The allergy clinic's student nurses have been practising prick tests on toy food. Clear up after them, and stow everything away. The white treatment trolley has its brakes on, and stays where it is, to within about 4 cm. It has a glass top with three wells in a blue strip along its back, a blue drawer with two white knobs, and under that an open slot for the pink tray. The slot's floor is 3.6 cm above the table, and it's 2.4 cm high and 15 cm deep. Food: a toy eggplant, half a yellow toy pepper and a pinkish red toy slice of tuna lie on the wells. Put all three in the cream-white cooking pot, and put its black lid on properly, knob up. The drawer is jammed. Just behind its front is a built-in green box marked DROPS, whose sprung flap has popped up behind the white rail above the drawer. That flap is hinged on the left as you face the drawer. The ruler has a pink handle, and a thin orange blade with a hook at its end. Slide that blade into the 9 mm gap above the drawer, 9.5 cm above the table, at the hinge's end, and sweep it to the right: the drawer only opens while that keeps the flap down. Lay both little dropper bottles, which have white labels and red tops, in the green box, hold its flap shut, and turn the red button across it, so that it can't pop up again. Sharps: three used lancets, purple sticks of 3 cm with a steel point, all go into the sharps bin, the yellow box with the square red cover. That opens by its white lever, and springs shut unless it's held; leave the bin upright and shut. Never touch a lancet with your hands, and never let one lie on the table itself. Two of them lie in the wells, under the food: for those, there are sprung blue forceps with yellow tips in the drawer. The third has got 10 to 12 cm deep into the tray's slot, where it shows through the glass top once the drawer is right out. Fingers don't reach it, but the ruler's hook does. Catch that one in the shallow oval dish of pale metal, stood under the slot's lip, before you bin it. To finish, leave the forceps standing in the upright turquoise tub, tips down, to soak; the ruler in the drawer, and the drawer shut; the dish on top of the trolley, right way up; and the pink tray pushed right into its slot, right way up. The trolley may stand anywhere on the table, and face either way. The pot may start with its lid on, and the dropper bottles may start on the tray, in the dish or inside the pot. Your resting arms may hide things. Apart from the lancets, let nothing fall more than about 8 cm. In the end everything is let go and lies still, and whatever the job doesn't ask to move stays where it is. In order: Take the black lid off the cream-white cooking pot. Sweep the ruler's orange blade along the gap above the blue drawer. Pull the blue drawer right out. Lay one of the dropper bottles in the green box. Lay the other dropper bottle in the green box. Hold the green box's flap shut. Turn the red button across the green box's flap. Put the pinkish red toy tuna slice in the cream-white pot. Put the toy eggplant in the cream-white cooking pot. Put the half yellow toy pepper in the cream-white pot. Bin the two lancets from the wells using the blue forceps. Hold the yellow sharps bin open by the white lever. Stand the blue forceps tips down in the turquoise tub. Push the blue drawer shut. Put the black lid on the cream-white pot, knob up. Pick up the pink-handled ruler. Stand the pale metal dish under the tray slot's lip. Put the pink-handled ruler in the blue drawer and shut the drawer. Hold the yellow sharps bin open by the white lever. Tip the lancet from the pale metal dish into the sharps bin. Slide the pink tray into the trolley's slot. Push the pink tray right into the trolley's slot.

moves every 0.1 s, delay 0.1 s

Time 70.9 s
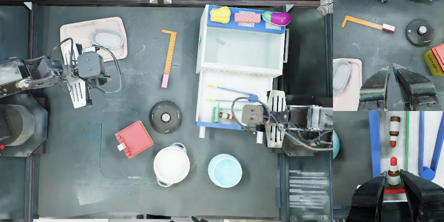C587 R568688253471596502510501600017 L466667281563577512518501402000

R501513503
R501513502
R501513502
R501512501
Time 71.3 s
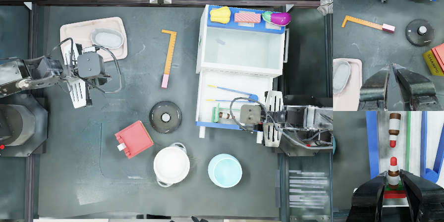C587 R568692253471596502510501599017 L466667281563577512518501402000

R501512502
R501509502
R501507501
R501505501
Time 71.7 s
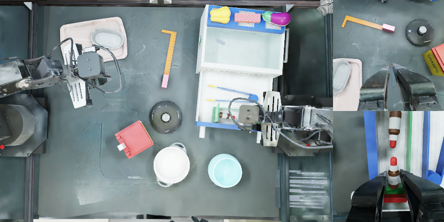C587 R568694253471596502510501599017 L466667281563577512518501402000

R501504501
R501503501
R500503502
R500502501
